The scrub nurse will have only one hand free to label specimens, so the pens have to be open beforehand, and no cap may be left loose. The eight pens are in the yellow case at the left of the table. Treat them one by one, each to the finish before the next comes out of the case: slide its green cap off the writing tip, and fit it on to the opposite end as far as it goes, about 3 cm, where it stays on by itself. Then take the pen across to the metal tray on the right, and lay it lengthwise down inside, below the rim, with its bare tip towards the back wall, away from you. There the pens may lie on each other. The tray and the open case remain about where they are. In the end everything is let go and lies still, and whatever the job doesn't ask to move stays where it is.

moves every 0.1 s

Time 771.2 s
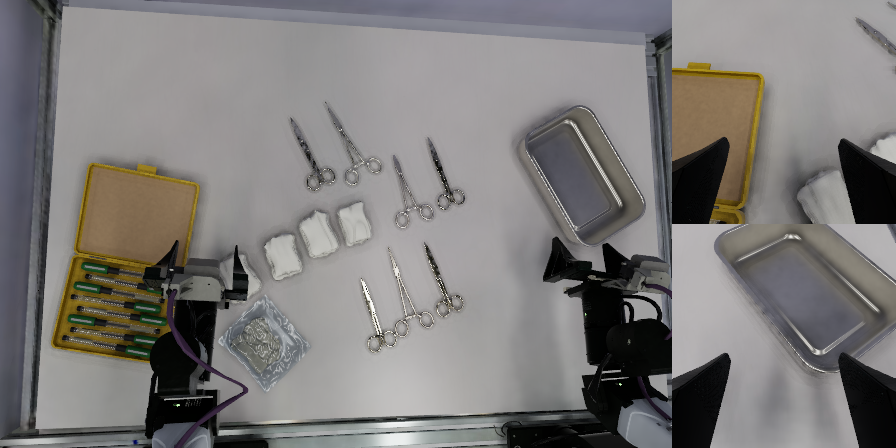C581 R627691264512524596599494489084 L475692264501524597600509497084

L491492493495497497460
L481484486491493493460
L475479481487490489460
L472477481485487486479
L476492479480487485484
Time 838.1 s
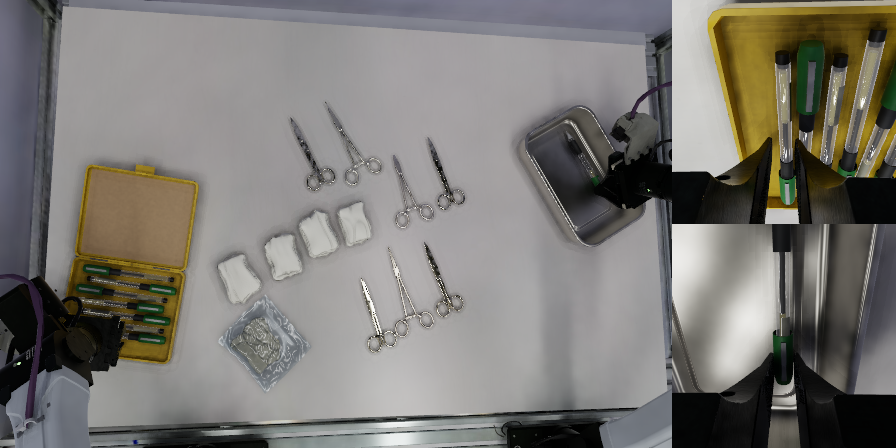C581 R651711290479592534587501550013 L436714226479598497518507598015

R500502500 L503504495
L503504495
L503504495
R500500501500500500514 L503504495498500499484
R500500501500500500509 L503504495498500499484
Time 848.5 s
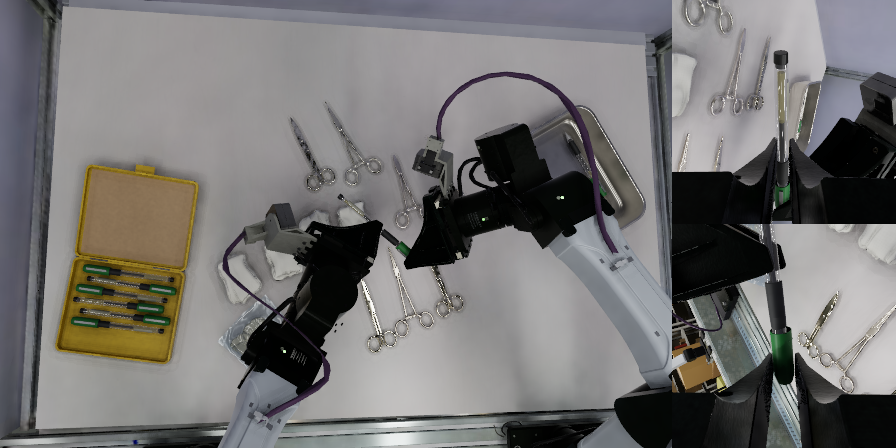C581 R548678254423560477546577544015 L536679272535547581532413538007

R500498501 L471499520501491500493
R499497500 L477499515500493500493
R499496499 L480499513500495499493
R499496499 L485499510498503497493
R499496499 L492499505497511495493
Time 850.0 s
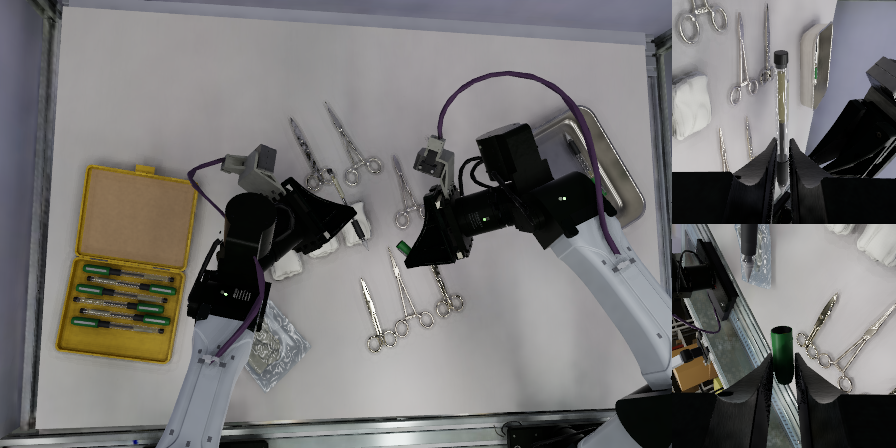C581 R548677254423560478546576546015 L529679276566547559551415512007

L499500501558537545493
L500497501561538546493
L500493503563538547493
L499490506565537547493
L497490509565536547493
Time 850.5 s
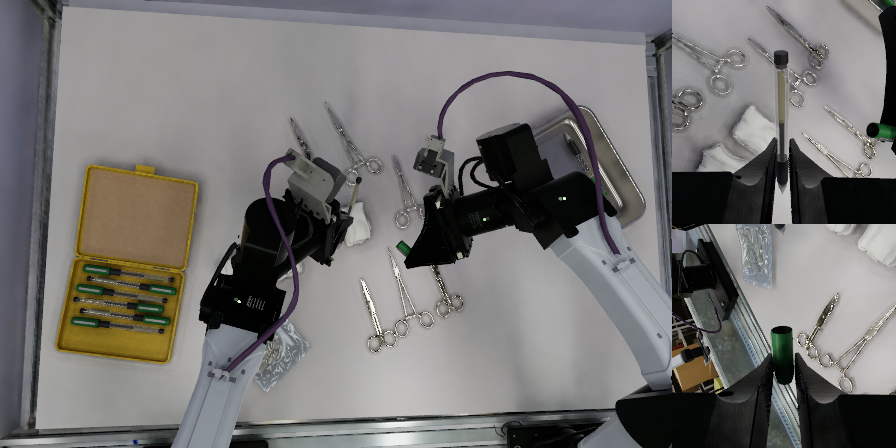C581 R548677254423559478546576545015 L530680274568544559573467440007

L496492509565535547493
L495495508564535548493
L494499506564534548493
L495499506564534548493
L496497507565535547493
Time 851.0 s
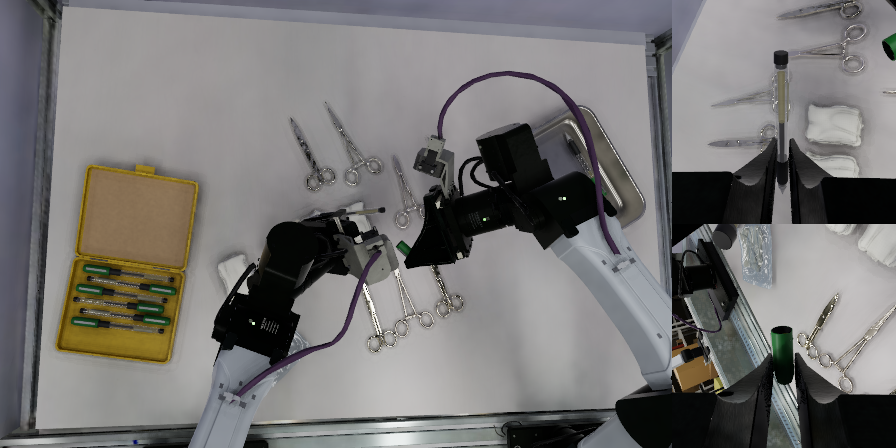C581 R548677254423559478546576545015 L529682273569542558535551421007

L497492509566535547493
L499488510566536546493
L504487507551529533493
L509487504534521520493
L512488501520514510493
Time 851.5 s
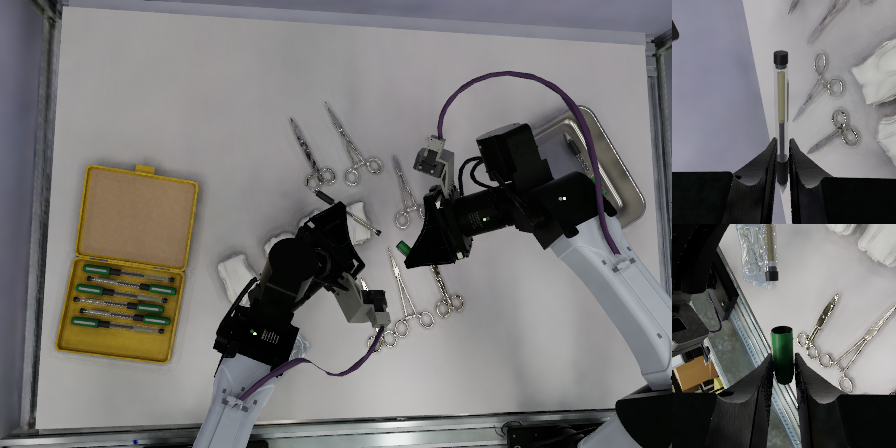C581 R548677254423559478546576545015 L529681275572541557481589460007

L513491498511511504493
L513495497507510502493
L513497496504509501493
L513497497503508500493
L511498497502507499493
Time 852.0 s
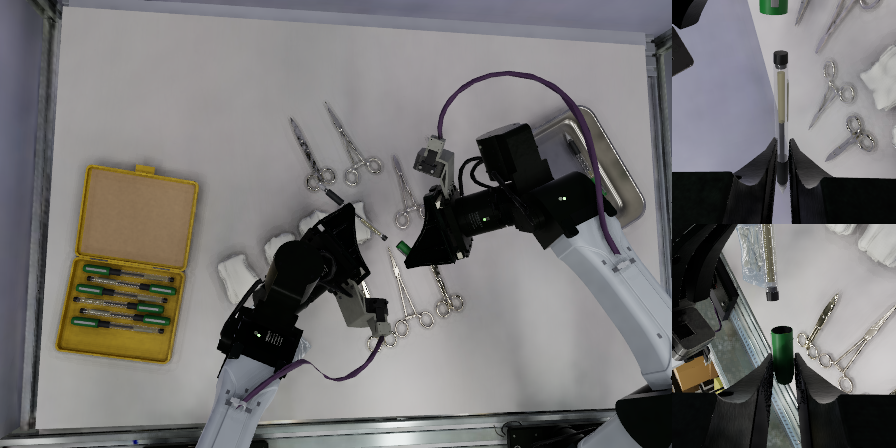C581 R548677254423559478546576545015 L531680274574540554475591467007

L508498499501505499493
L506498500501504499493
L506499501501504499493
L505499501501504499493
L505499501501503499493
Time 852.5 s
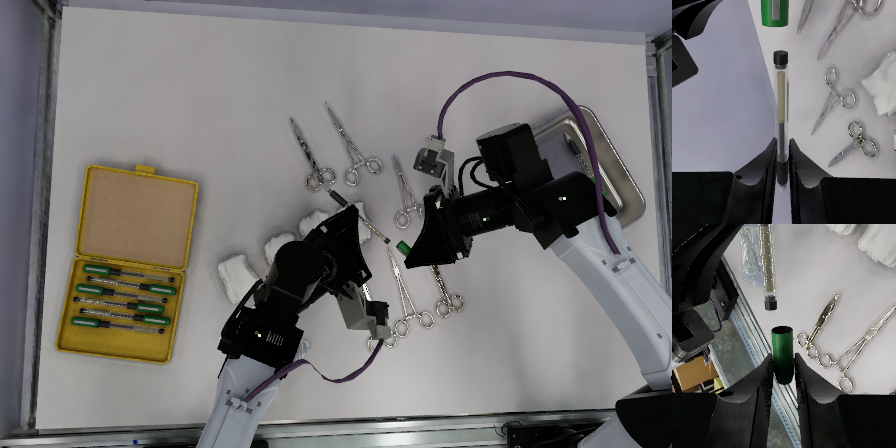C581 R548677254423559478546576545014 L532680273576539552474591469007

L503499502
L502500503
L501499503
L500497503
L500496503
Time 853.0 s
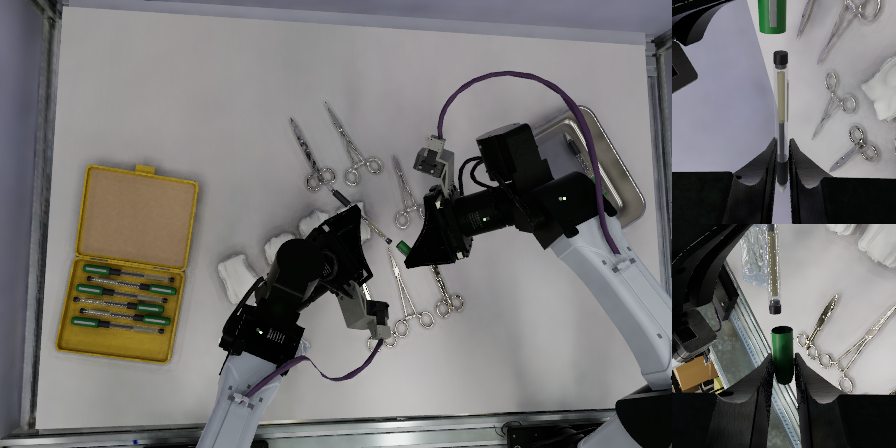C581 R548677254423559478546576546014 L534680273577539550474592469007

L499497502
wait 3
L501501501
L503501503
L504502504
L503502504
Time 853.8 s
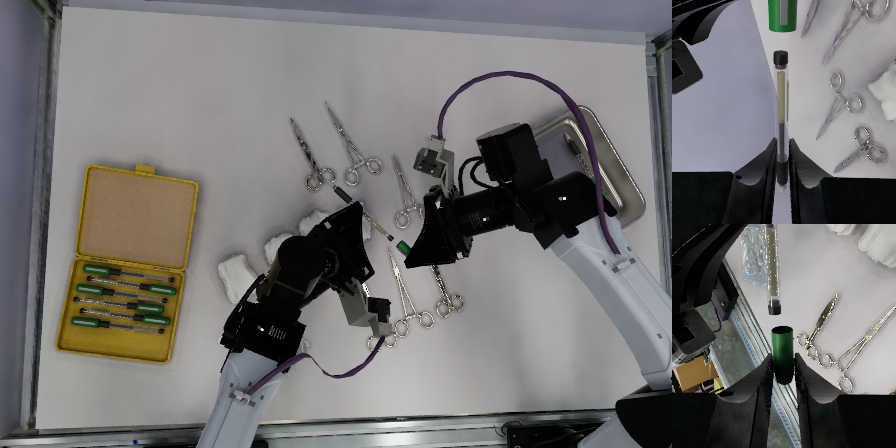C581 R548677254423559478546576546014 L534679275577538551474592470007

L502502502
hold
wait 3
L501502500
L501503500
L500502501
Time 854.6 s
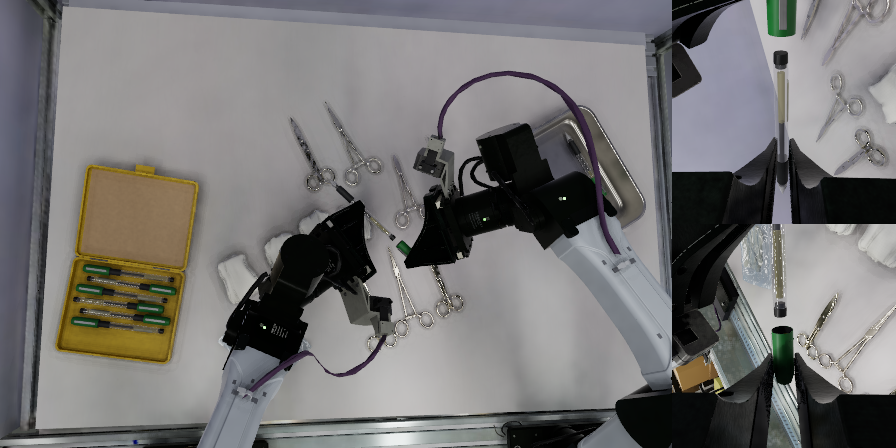C581 R548677254423559478546576546014 L535680275577538550474592470007

hold
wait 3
L505500496499502500493
L511500492499503500493
L514500489499505500493
L515500488499505500493
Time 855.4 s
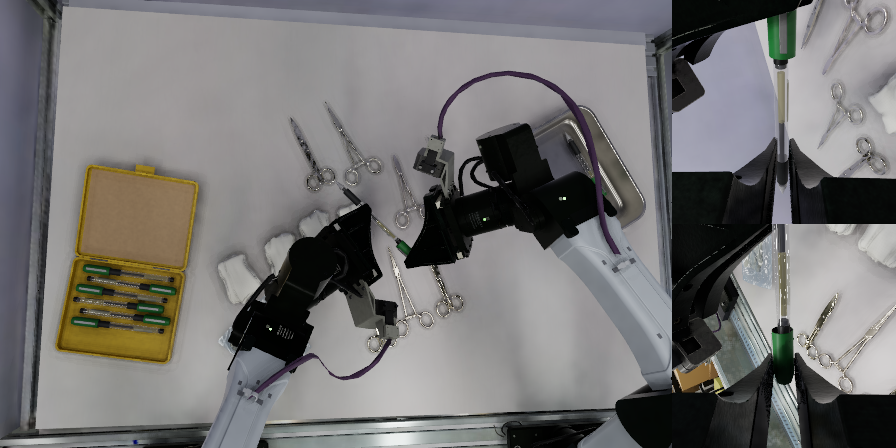C581 R548677254423559478546577545014 L538680273579538549473592471007

R498500503501500501490 L517500483499504500493
R496499506502500503490 L522500476498504500493
R493498509504500504490 L528499468497506499493
R490496511505499506490 L529499463496508497493
R489496510505499506490 L522499467496507497493
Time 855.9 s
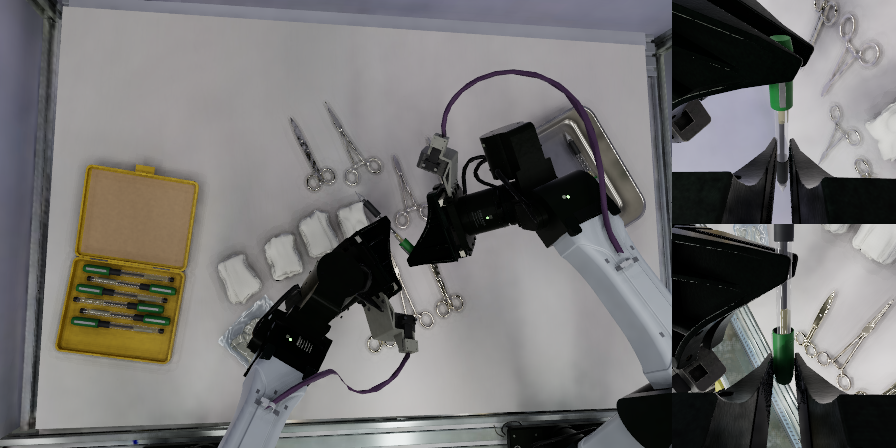C581 R549677255423560479547576545014 L545680269579539546472591471007

R487496512506499507490 L519499468496509497493
R486496514507499508490 L522499464496513496493
R485495515508499509490 L526499461496516496493
R485495515508499509490 L526499460496516495493
R484495516509499509490 L529499457495518495493
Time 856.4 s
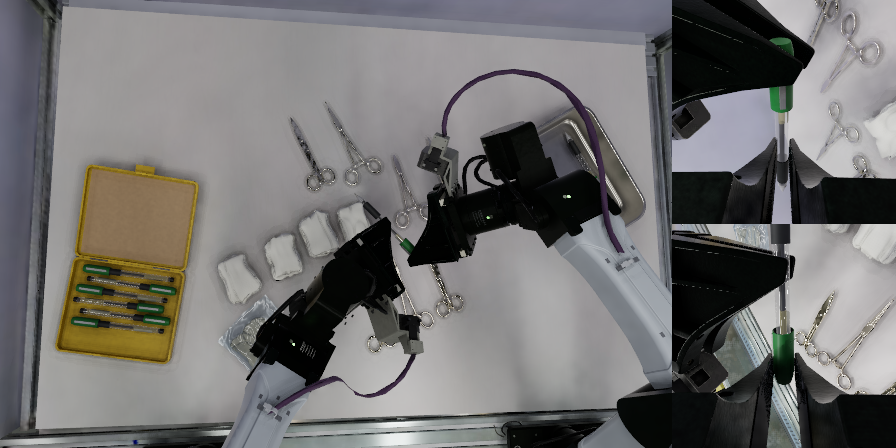C581 R549677255423560479547576545014 L545680268577540550472591470007

R483495517509499510490 L531499454495520495493
R483494518510499510490 L533499452494521494493
R482494519510498511490 L534499450494523494493
R482494520510498511490 L536499448494524494493
R481493521511498511490 L538498446494525494493
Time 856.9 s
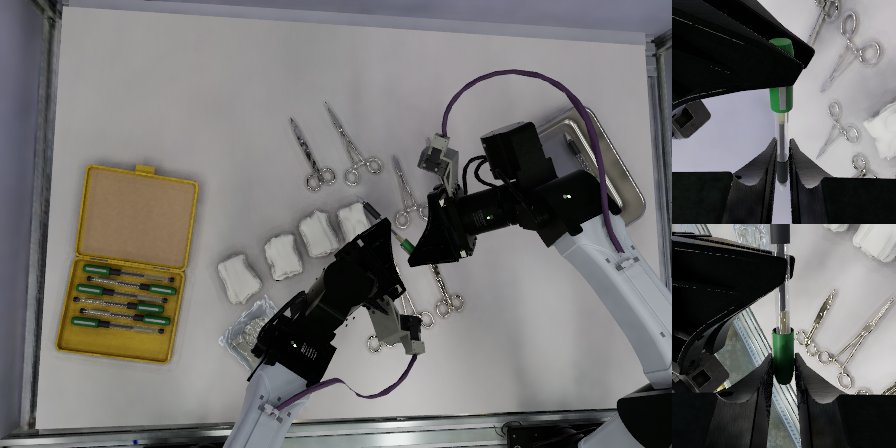C581 R550677255423560478547576544014 L545680268577540550472591470007

R481493521511499512490 L538498445494525494493
R480493522512499512490 L538498446494525494493
R480493522512498512490 L537498446494525494493
R480493522512498512490 L537498446494525494493
R480493522512498512490 L537498446494525494493
R480493522512498512490 L537498446494525493493
R479493523512498512490 L537498446494526493493
R479493523512498512490 L537498446494526493493
R479493523513498512490 L537498447494526494493
R482495518510498510490 L526498458495519495493
R486496513508498508490 L516499469496513496493
R487497511507498507490 L512499473497511497493
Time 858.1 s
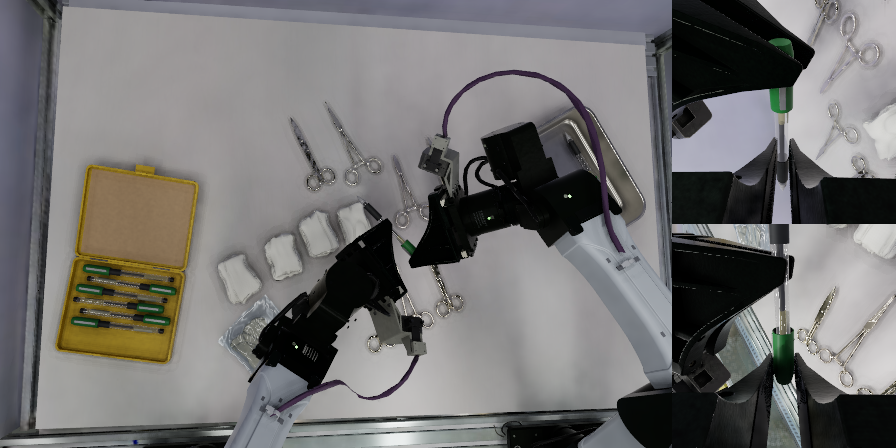C581 R550677254423560478547577543014 L545680268577540550472591470007

R490499507505498504490 L502499484498505498493
R493501502503499502490 L493500496500499500493
R495501500502499501490 L489501499500497500493
R495502500 L490501499500497500519
R495502500 L491501498500498500519
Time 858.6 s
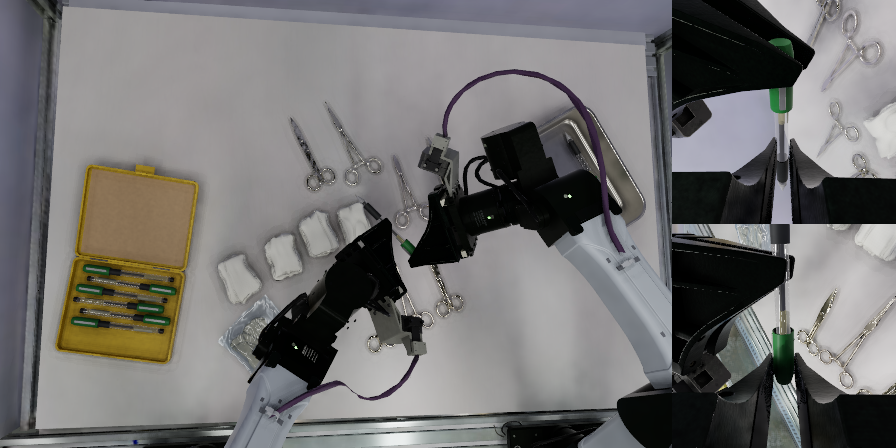C581 R550677255423560478547577544014 L545679268576539551473591470015

R495502500 L492501497500498500517
R495502500 L493501496
R496502499 L493502496
R496502499 L493502496
R496502499 L493501496
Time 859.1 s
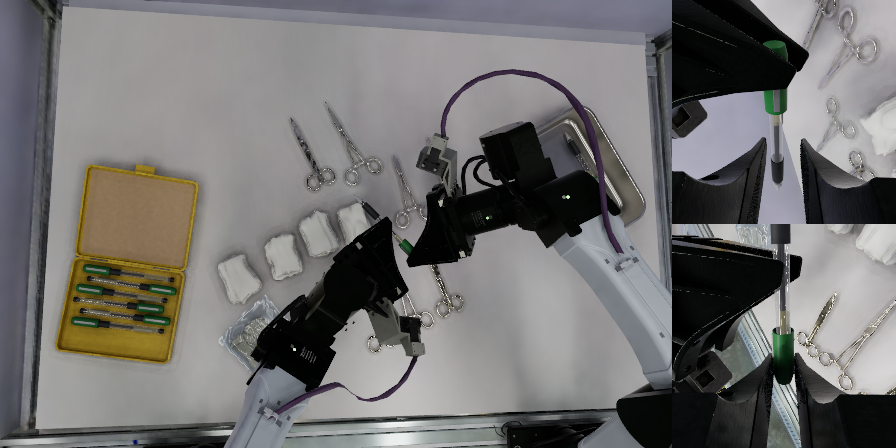C581 R549677255423559478546577545014 L544680268576540552472591470024

R506502502 L485492490
R516502505 L475485484
R520502506 L474486484
R526502508499501498490 L470487481
R530501510499502497490 L471494478496503502500
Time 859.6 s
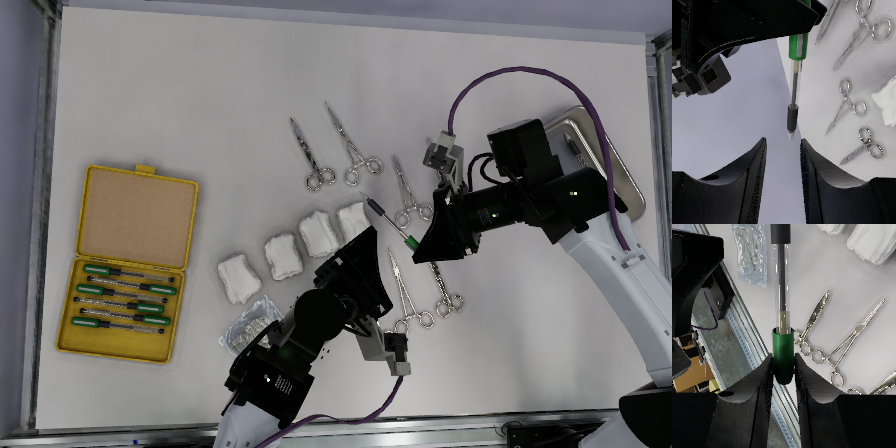C581 R552677257422560480546575547014 L535671263575534556477594473024

R526502508499502497490 L474503478494504504500
R529505508499502495490 L483507483477495492500
R533507507500503493490 L495513489460486480500
R538507509501504491490 L500518493443478469500
R542508511502505489490 L502512496435472462500
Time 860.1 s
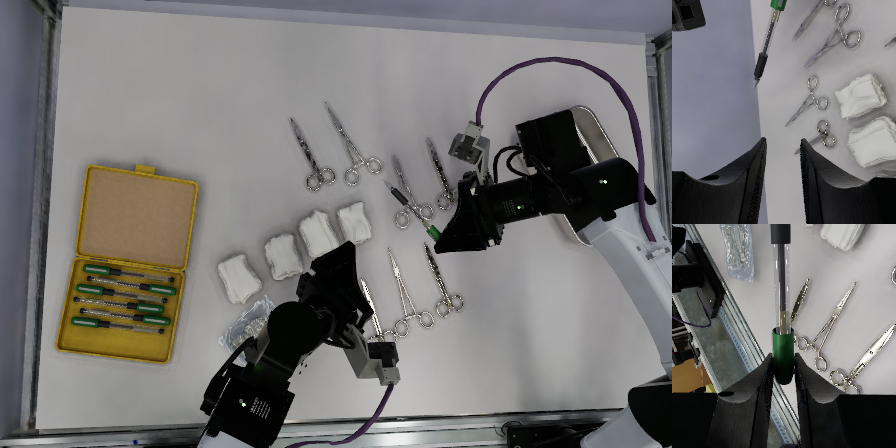C581 R561677260423562484549573547014 L530670258574537556500584445024

R543507511502505488490 L503506499433469458500
R543504510503505488490 L503508498430467457500
R542502510504505488490 L504510496429468456500
R543501509505505488490 L504509495428468456500
R544499509505505488490 L505506495429468455500
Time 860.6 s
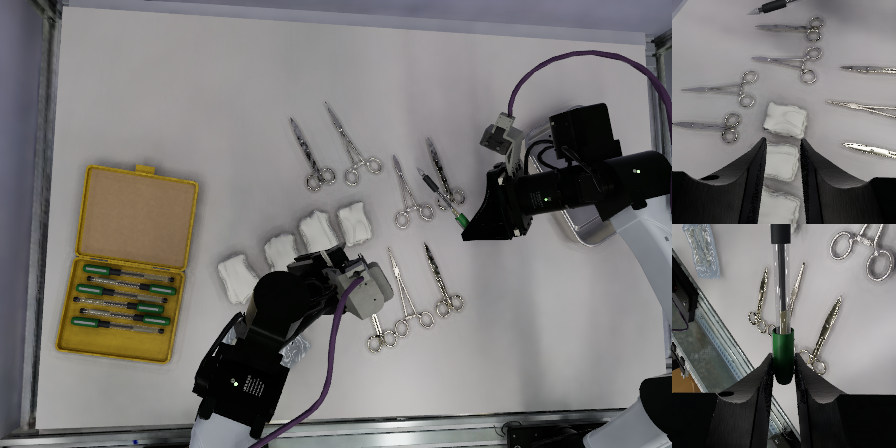C581 R573680265429570491559566546014 L529671259571540558559513420024

R544497508506504488490 L506504495429467455500
R545497508506504488490 L507502495429467454500
R544497508506504487490 L508500496430467454500
R544497508507504487490 L507498498431467454500
R545496508507504487490 L507497499432467454500
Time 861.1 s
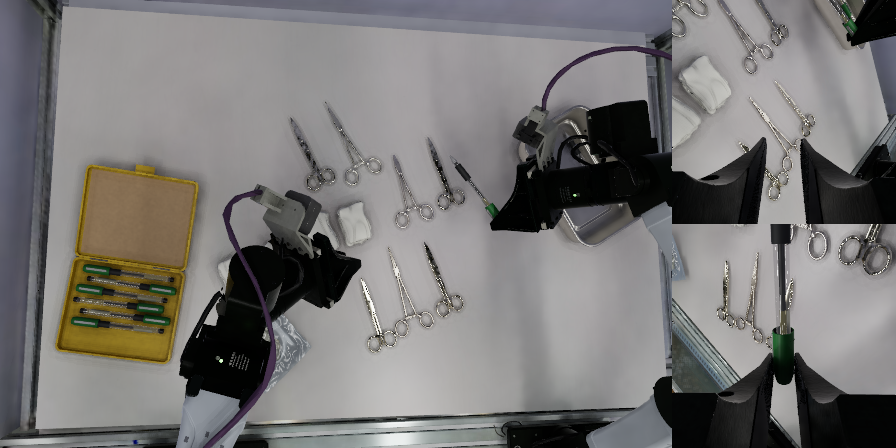C581 R585681270436577499568556547014 L529671258569546556567430475024

R541495507506504488490 L492500497448474469500
R538496505506503489490 L476505492462482484500
R534497504505503490490 L462509489474489497500
R527497502504502491490 L469509487482495502500
R528497502504502491490 L468507483485497505500
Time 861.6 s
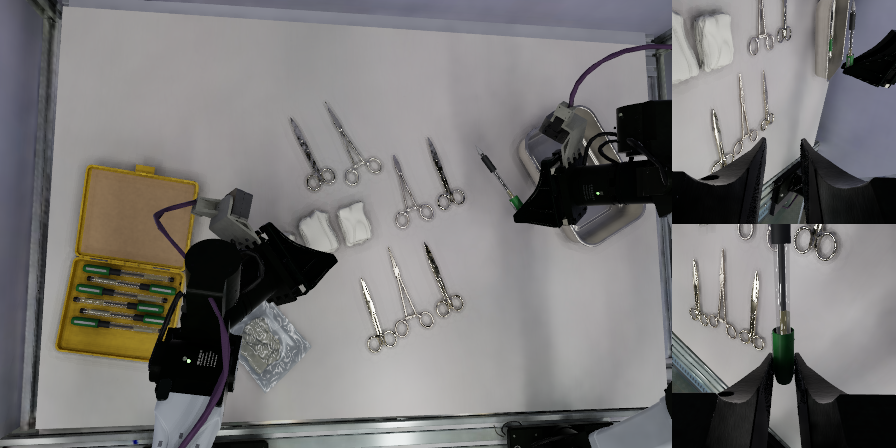C581 R594681273442581506573548548014 L520672258564553555553417519024

R529498502504502491490 L467507482486498507500
R533498503504503491490 L459506483486498510500
R528498502503502492490 L469503487491500508500
R529498502503502492490 L470504485490500509500
R531498503504502491490 L467508483487498510500
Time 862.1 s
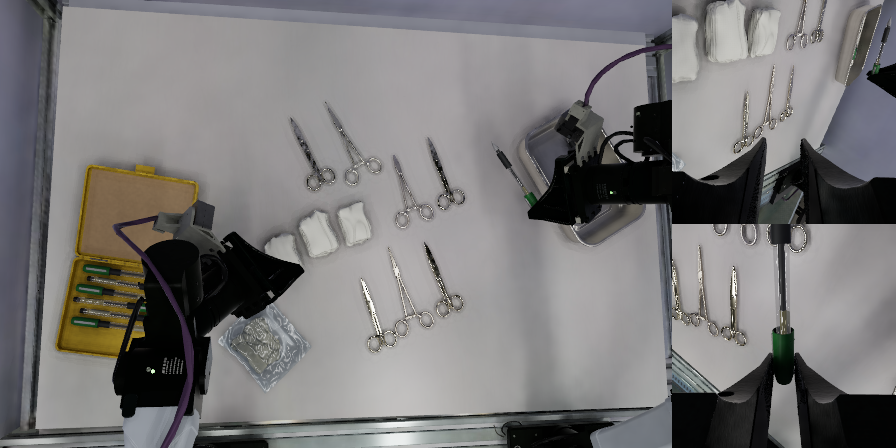C581 R600681274447584510577543548014 L508675254557565551556425534024

R531498504504502491490 L463507484487496510500
R536497505505503490490 L458507485486494512500
R538497507506503489490 L457509483485493513500
R534496506506502490490 L463508483486495511500
R536496508507502489490 L461510483485493512500
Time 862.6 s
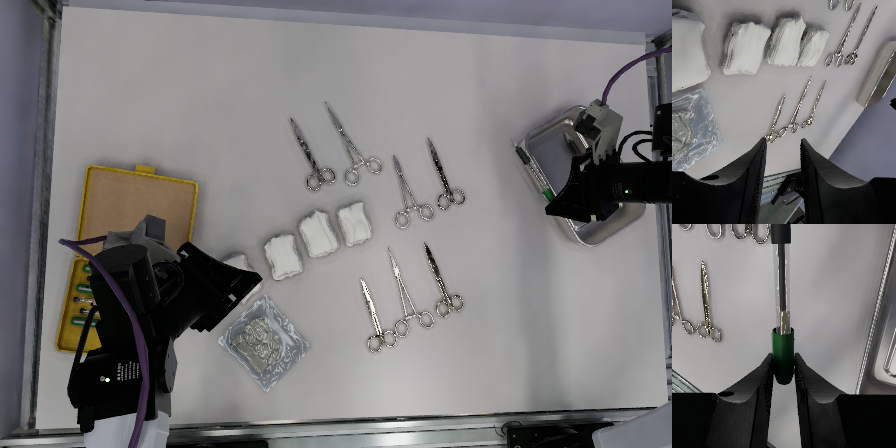C581 R609682276453587515581535548014 L491677250541579546558438553024

R537497508508502489490 L459512482483492512500
R533497507507502490490 L465511484485493510500
R536497507507502489490 L462512484484492511500
R538500506506502488490 L461514483483490511500
R533501504504502490490 L467512485485492509500
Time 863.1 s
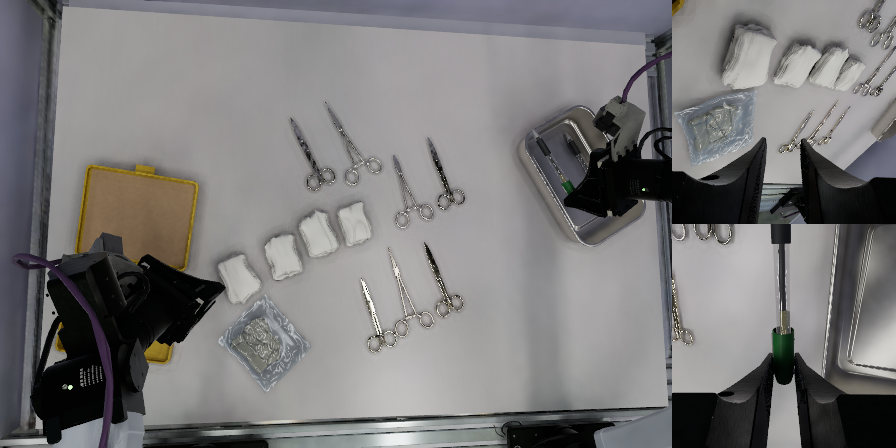C581 R617682280460589522583525549014 L477680246525588539555453570024

R536502504505502489490 L463513484485491510500
R538503504505502489490 L461514483484490511500
R533503503504501490490 L466512485486491509500
R536503504504501489490 L463513485486490510500
R537503504504501489490 L461514484485488510500
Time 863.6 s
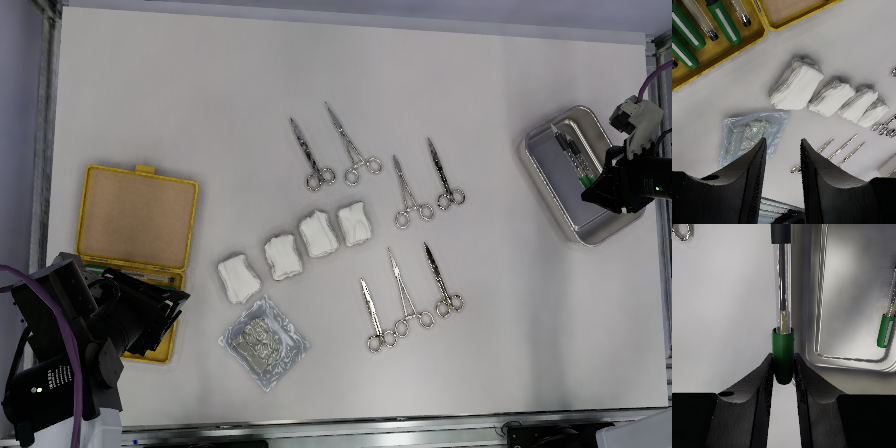C581 R626683283467590527585516550014 L464684242510594531547468582024

R533503504504501490490 L465513485487489509500
R535505504504501490490 L462515485487488509500
R536507504504501489490 L461516484487486510500
R533508503503501490490 L464516486488487508500
R535510502502501491490 L462522486488486509500
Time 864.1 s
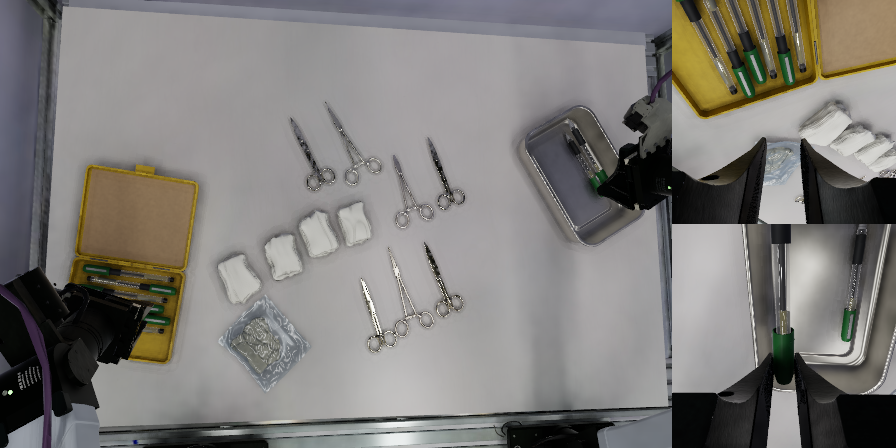C581 R633684285472591532586508551014 L452688238496597523537480591024

R534511503502501492490 L462525486489486509500
R533513502501501493490 L463527486490486509500
R527513501499502494490 L474523487491490506500
R522517499498501495490 L481524489492492504500
R519520498497501496490 L486524491493494503500
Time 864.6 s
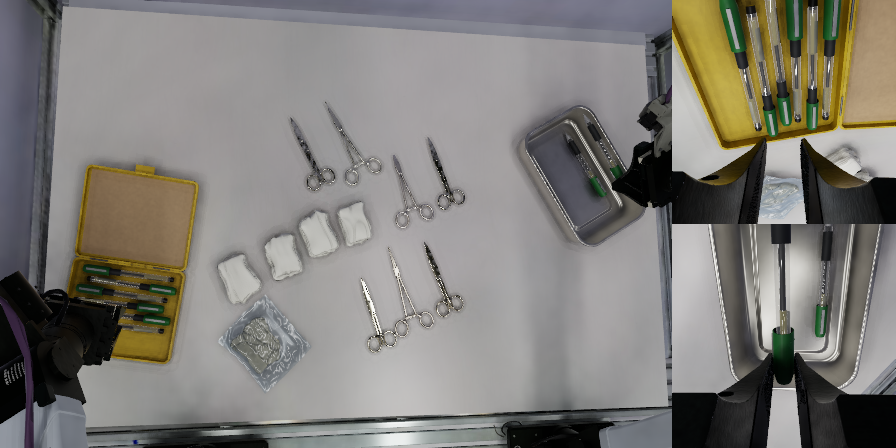C581 R640684287476590537586502551014 L440695236483597516524489596024

R518522498496501496490 L487526490493494503500
R518523497496502497490 L489525489492494502500
R517524497495502497490 L490522490493495502500
R516523496495502497490 L491519491494496502500
R515522496495502497490 L492518490494496501500
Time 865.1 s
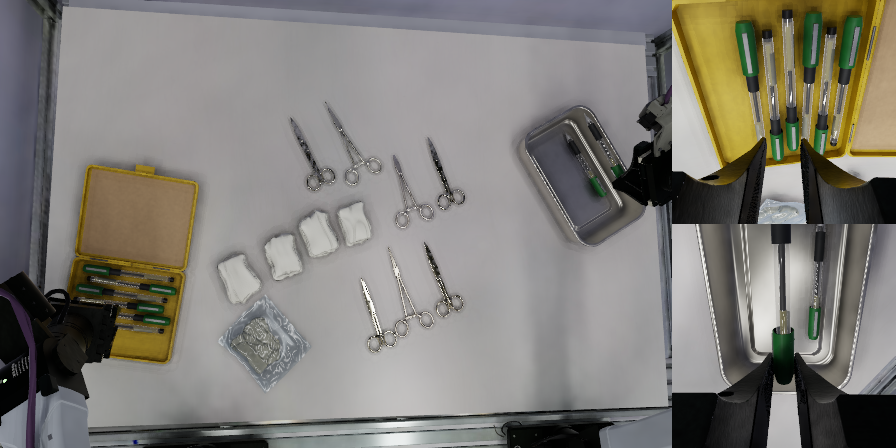C581 R642686288476590537586501552014 L437700235478597513519491598024

R515521496496502497490 L493518490493497501500
R516521496496502497490 L493518490493497500500
R516522495495503497490 L494517489493497500500
R515520495495503498490 L496515489493498499500
R514519495495502498490 L498512489493498499500
